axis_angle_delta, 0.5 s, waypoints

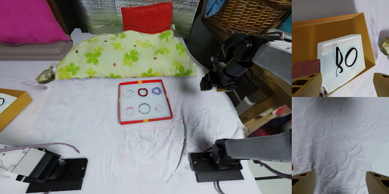R 267 -328 162, 24 -1 -97, -7 -100 0, 59. L 232 759 162, 57 -3 -82, 74 -43 52, 59. Camera -75 -1 556, 61 -6 -79, -5 -100 3

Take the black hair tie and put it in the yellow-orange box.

right position: 0.0 0.0 0.0; rotation: 0.76 0.28 -0.59 0.1; gripper: 6.0
left position: -0.3 0.4 0.5; rotation: 0.77 -0.58 -0.26 1.8; gripper: 6.0
